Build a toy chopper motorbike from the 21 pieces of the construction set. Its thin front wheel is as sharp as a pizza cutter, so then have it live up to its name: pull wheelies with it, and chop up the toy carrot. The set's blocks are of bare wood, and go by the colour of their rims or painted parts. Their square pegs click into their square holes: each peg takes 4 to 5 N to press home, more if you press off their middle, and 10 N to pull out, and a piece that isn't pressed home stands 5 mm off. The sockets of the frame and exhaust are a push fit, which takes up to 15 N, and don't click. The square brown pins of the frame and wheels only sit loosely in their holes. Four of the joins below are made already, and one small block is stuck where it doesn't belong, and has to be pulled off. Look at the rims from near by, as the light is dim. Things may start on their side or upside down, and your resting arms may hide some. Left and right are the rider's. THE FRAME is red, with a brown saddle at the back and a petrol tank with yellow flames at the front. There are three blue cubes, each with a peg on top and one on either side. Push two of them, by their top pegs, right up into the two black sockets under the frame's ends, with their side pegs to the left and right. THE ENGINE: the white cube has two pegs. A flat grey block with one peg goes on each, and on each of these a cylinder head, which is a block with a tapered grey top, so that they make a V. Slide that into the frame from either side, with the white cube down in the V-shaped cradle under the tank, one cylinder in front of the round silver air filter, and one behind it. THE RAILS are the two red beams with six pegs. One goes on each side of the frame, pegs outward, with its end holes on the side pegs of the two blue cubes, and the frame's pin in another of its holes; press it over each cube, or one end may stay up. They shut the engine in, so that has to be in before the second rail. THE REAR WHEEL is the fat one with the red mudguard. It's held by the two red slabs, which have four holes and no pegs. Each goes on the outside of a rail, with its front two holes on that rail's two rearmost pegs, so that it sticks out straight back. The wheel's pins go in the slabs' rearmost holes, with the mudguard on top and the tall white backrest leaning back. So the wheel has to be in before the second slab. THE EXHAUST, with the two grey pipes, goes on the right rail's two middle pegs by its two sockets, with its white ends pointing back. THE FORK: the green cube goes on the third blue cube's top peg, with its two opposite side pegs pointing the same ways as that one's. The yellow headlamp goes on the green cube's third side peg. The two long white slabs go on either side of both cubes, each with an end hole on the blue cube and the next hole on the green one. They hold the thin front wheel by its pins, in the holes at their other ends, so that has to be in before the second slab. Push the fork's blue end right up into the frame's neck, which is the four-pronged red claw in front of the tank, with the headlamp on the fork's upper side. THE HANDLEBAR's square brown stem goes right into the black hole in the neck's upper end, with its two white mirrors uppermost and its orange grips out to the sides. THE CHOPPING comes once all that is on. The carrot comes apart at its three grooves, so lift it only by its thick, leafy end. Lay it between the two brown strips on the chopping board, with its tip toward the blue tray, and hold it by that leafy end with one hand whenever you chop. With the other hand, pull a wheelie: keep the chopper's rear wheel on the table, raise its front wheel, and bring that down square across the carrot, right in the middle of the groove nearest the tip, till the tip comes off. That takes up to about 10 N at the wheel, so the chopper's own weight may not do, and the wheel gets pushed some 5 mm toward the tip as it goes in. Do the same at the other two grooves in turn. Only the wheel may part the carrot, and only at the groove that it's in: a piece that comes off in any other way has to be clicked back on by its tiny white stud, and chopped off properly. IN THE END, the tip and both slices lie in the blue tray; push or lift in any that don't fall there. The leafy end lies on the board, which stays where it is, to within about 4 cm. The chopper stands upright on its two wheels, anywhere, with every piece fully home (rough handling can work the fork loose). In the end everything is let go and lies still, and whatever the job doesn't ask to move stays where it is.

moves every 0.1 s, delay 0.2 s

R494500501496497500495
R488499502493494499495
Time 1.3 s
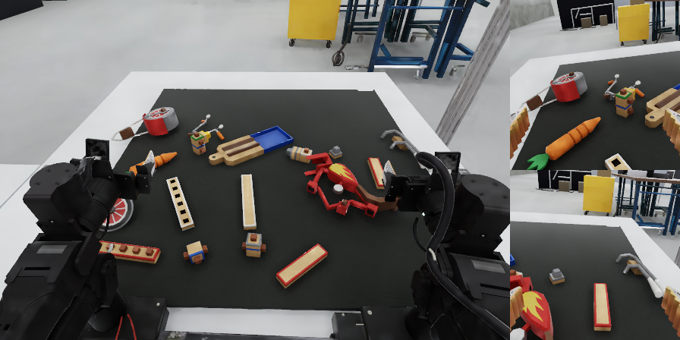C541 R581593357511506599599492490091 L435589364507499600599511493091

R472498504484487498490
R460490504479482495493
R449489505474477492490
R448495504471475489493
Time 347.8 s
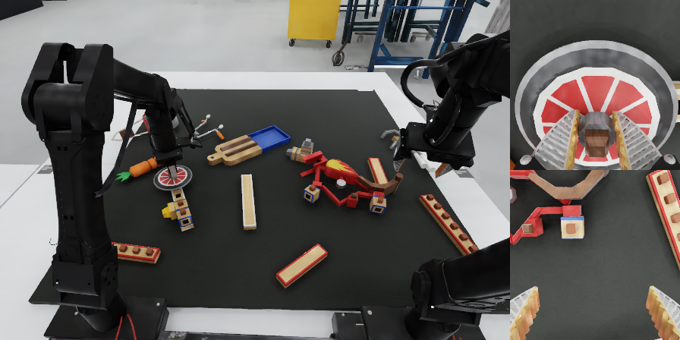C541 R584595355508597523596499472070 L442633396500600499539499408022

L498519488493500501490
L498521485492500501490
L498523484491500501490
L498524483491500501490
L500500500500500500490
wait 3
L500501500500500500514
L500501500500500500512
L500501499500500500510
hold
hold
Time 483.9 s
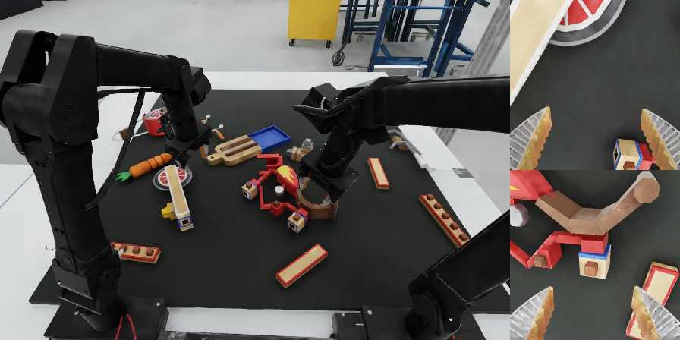C541 R531611354482597517575525439052 L459615388504599510551489586059

R498493483515451485500 L430485459497493502500
R498493485515453485500 L433489455497492502500
R501496489512463487500 L440496449497492501500
R503498492510471489500 L444501445497492501500
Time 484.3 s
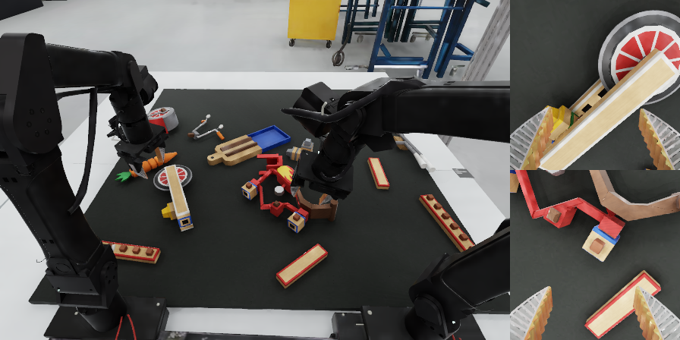C541 R527607348481595524597521492053 L431612378500600507537494593058

R506501496507482491500 L452508440498492500500
R507503497504490493500 L457513440499492500500
R507504498503495495500 L467518445500493500500
R507504498502497496500 L473521452502493501500
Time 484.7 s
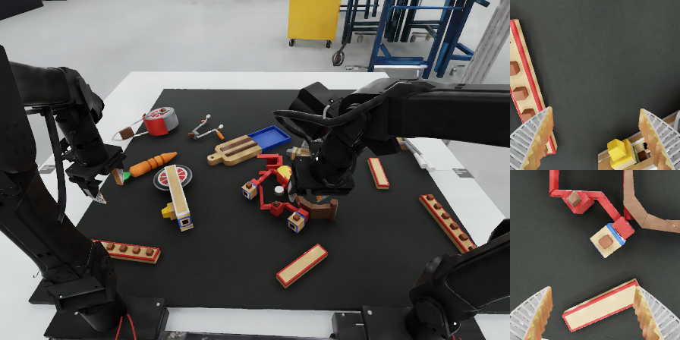C541 R526606347481595526598515515053 L414616361500600501525500597058

R507504498502498496500 L482517467503496502500
R506503498502498497500 L487512479505498502500
R506503498502498497500 L491502495506501503500
R506503498501499497500 L493497502505501503500
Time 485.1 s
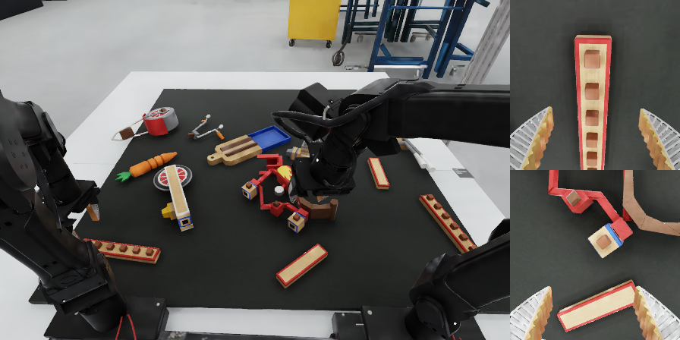C541 R526606347482595526598514517053 L406625343502600496514504599058

R506503498501499497500 L496494505505502503500
R505503498501499497500 L497494505504501502500
R505503498502499497500 L497494504504501502500
R505503498502499497500 L498494503504501502500
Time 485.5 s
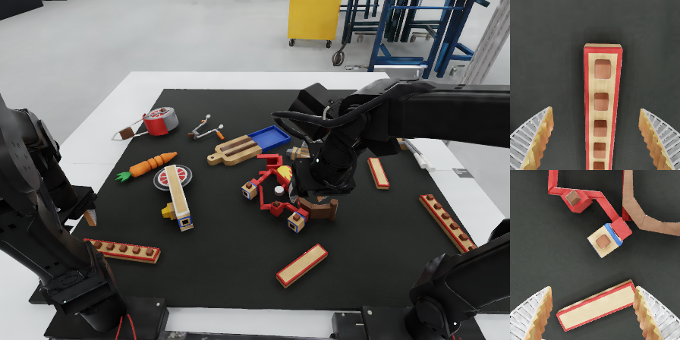C541 R526606347482595526598513517053 L405626342501600498514502599058

R505503498502499497500 L498494503504500502500
R506503499 L498494503503500502500
R506503499 L498494502503500502500
R505502499 L498494502503500502500
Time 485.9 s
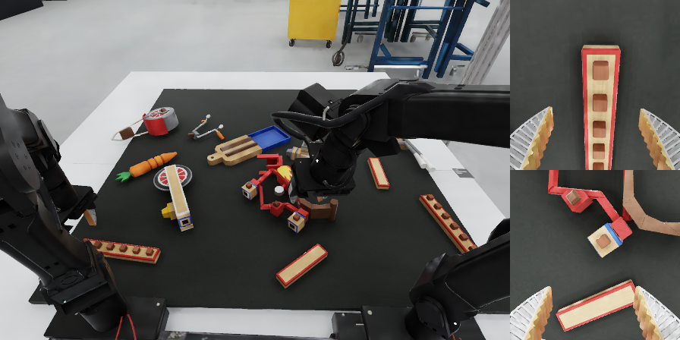C541 R527606346483595527598512518053 L405626343501600498515502599058

R504501499 L498494502503500502500
R503501499 L498494502503500502500
R503501499 L498494502503500502500
R503501499 L498494502503500501500
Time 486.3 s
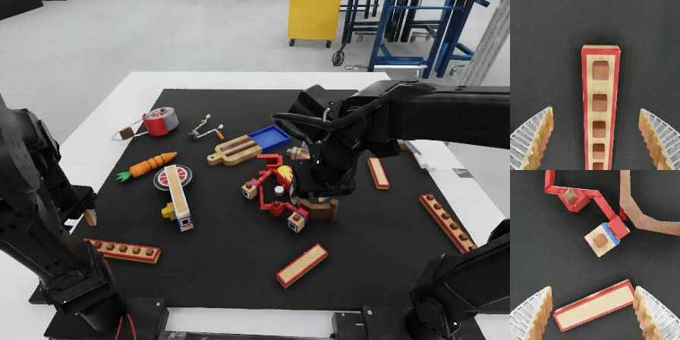C541 R527606346483595527598512518053 L405626343501600498515502599058

R503501499 L499496501
R503501499 L499498501
R503501499
R503501500
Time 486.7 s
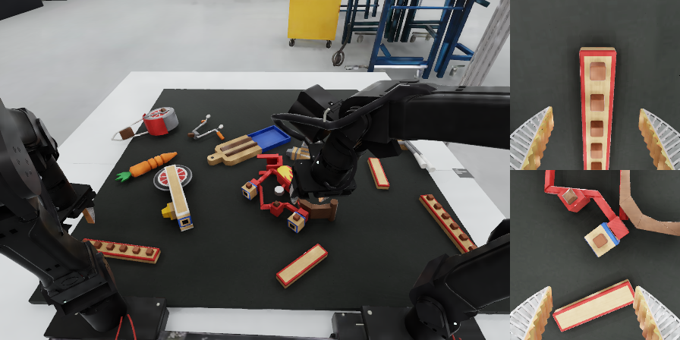C541 R527606346484595527598512518053 L405625343499600500515500599058

R503501499
R502501500
R502501500
R502501500
R502501500
R502501500 L501499501
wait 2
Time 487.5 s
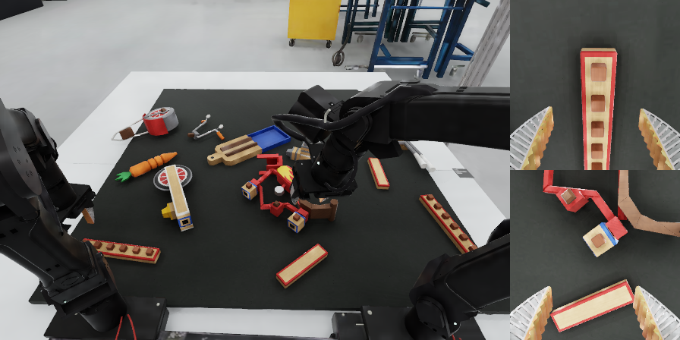C541 R528606346484595528598511519053 L404625343499600500515500599058

hold
L500503501
L500507501
L499517502
L500527502
L501526500
L500525501
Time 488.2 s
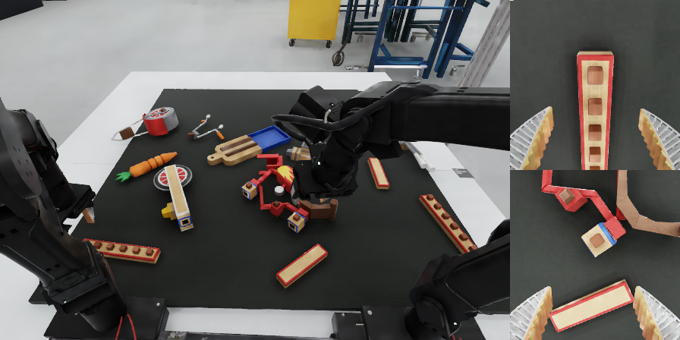C541 R528606346485595528598510519053 L404627343498600501515499599058

L499522503
L500523502
L501519500
L501516500
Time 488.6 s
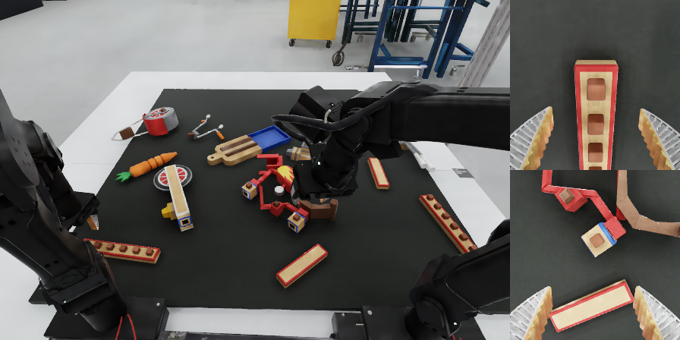C541 R528606346485595528598510519053 L404633343499600501515499599058

L502515500
L503517499
L503517498
L503515498
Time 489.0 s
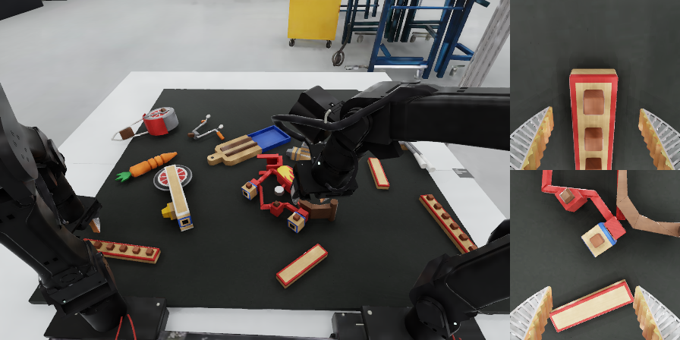C541 R528606346485595528598510519053 L404636344498600502515498599058

L503514499
L503514498
L504512497
L504510497
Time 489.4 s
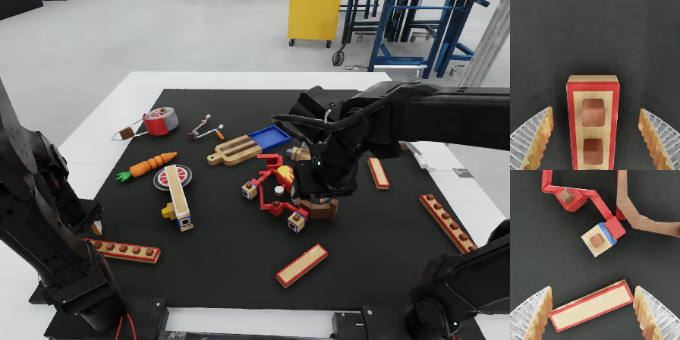C541 R528606346485595528598510519053 L403638344498600502515498599058

L504508497
L504508497
L505508496
L505508496
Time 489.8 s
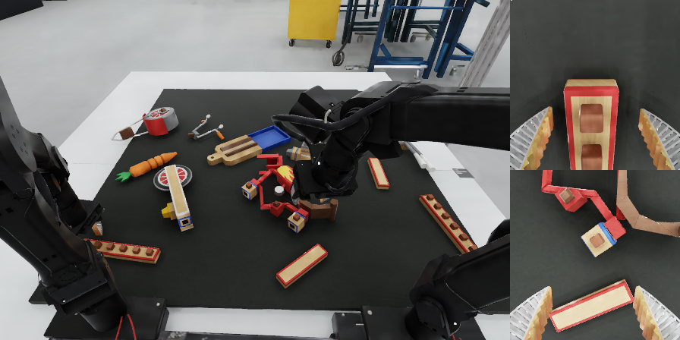C541 R528606346485595528598510519053 L403639344498600503515498599058

L505508496
L505508496
L505508496
L505508496
L504507496
L502504498
hold
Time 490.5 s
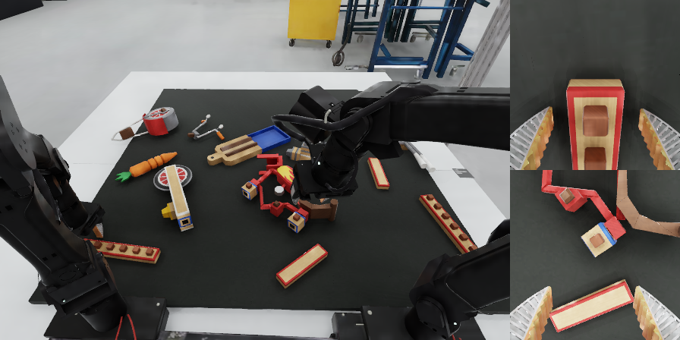C541 R528606346485595528598510519053 L404641343499600501515499599058

hold
hold
hold
L501500500500500500460
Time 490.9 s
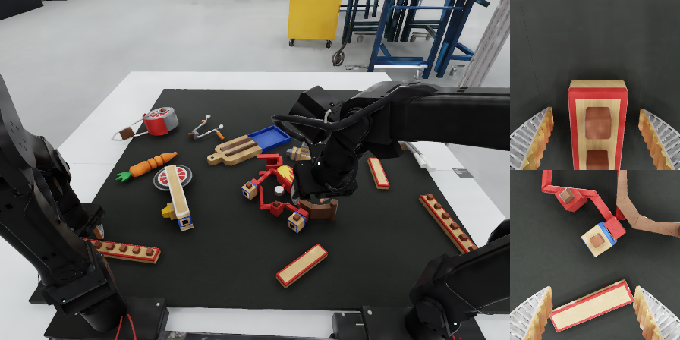C541 R528606346485595528598510519053 L404641343499600501515499599058

L501500500500500500460
L501500500500500500462
L501500500500500500471
L501500500500500500471
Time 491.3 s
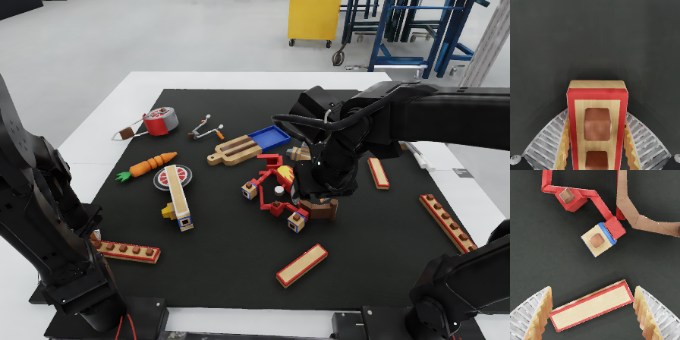C541 R528606346485595528598510519053 L404641343499600501514499599031

L501500500500500500471
L501496500
L501493500
L503480502
L506468503500501500490
L518454510501504501490
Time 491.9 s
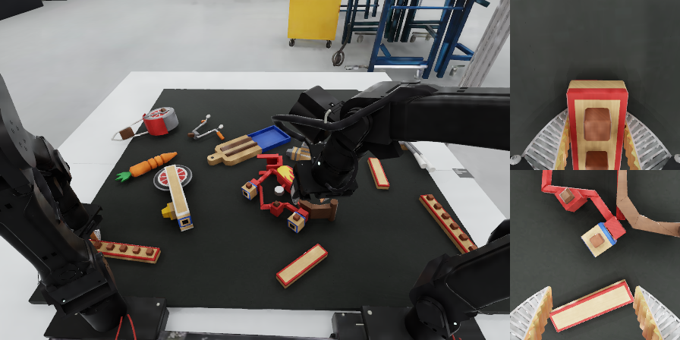C541 R528606346485595528598510519053 L404641343499600500514500599031

L529448516502506501490
L538455514500506500490
L540464509499504499490
L538471506498503499490
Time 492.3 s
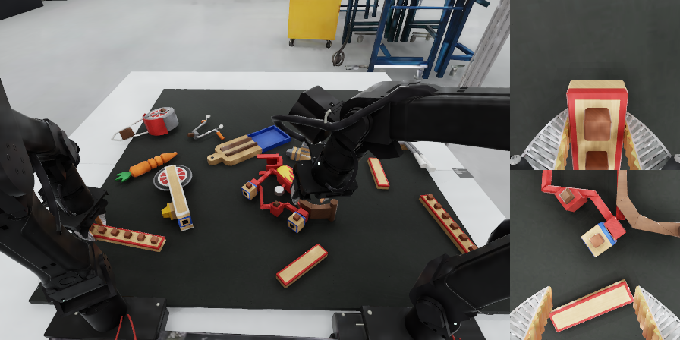C541 R528606346485595528598510519053 L412628349498600505523496597031

L527476504
L527475508501501501490
L529475511502501501490
L536473515503504501490
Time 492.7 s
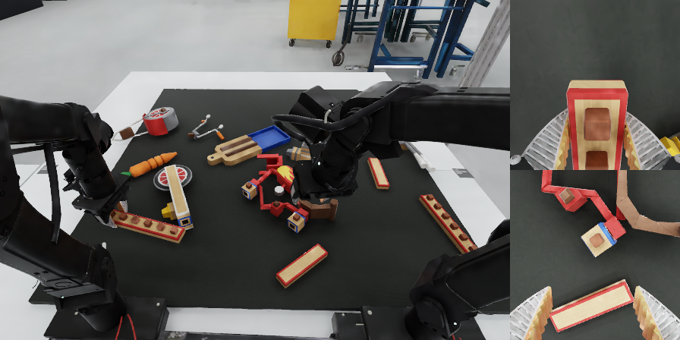C541 R528606346485595528598510519053 L423624352499600503529497596031

L526476512503501501490
L525479511502501501490
L528481511501502501490
L535481515501504501490
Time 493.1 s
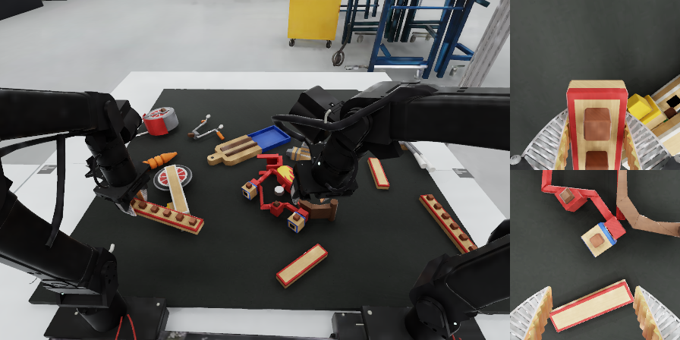C541 R528606346485595528598510519053 L435619356501600506535494593031

L526483513
L525485513501502502490
L528486514502503502490
L535485517502505502490
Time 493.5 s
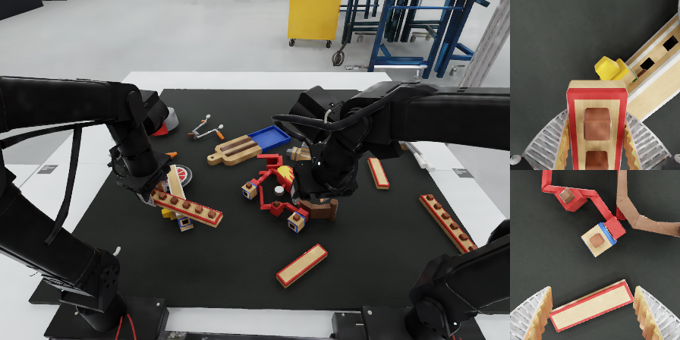C541 R528606346485595528598510519053 L446616360502600507541493591031

L526487515502503501490
L525488517503503501490
L528490517503504501490
L537490520504506501490
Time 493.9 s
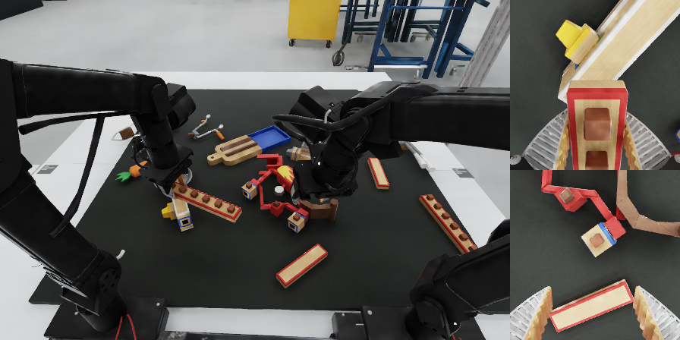C541 R528606346485595528598510519053 L457614363503600507547492588031

L529490518504504501490
L529491521505504500490
L532493523506504500490
L539494526506506499490
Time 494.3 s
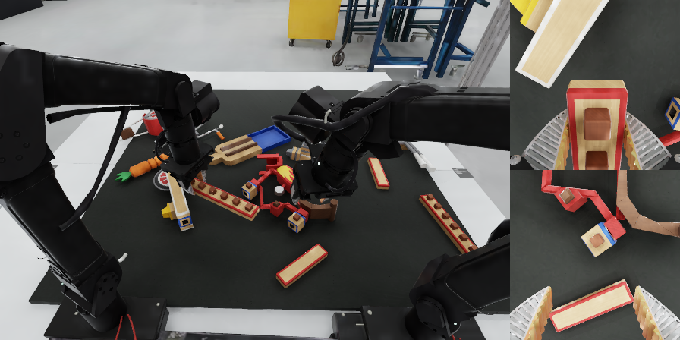C541 R528606346485595528598510519053 L468614366504600507553492585031

L532494523506505499490
L532495524506505498490
L535496525506505498490
L542499527506506497490
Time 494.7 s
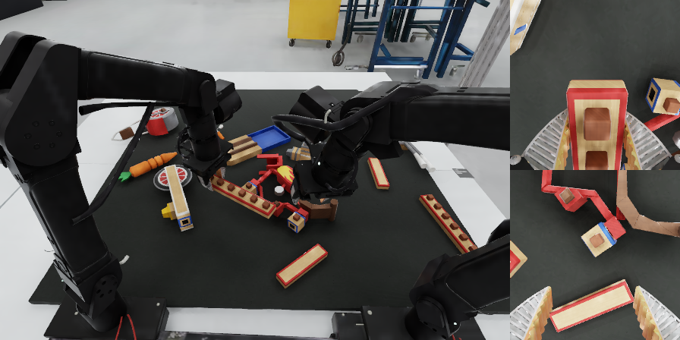C541 R528606346485595528598510519053 L479616371506600507558491581031

L534498523506505498490
L529499521505504497490
L526499519505504497490
L527500519505504497490
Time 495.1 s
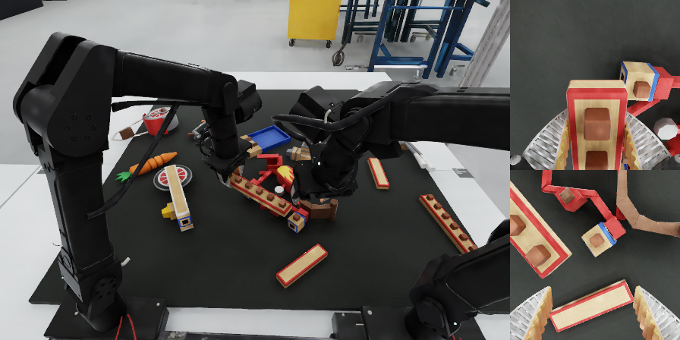C541 R528606346485595528598510519053 L489618375507599508563489577031

L526501517505504497490
L522498515504504497490
L517498514504503497490
L514498513504502497490
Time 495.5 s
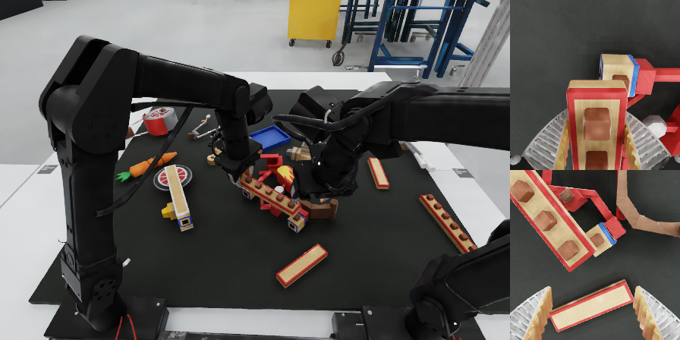C541 R528606346485595528598510519053 L495621377508599509565488575031

L513499512504502498490
L513500511504503498490
L513500511504503498490
L511499511504502498490
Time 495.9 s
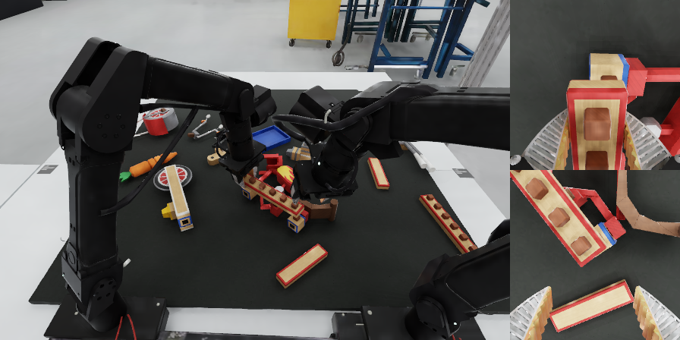C541 R528606346485595528598510519053 L496623379509599509565487575031

L510499510504502498490
L509497509503502498490
L508496508503502498490
L507496507503502499490
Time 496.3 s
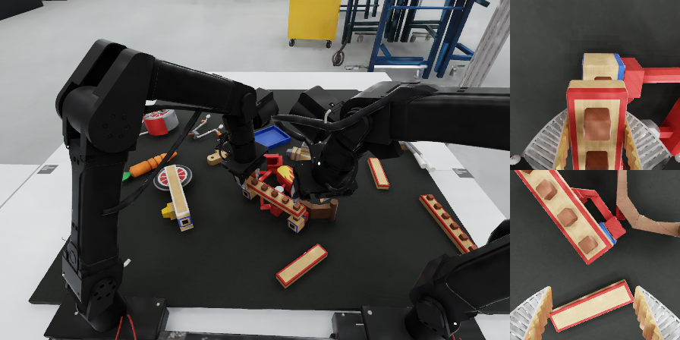C541 R528606346485595528598510519053 L498624379510599510566486574031

L506496508503502499490
L506495507502502499490
L506496507502502499490
L506495507502502499490
L506495507503502499490
L506494507503502498490
